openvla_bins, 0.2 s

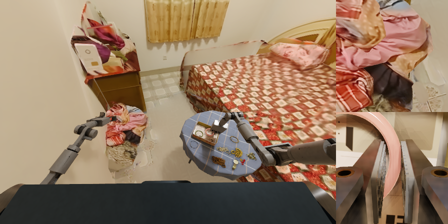R 398 182 997, 7 48 87, 93 29 -24, 10. L -454 40 898, -1 -15 99, 100 -2 1, 81. Base. Camera 911, 1 -64 -76

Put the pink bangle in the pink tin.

128 132 135 128 128 128 81 128 128 128 128 128 128 255 128 128 128
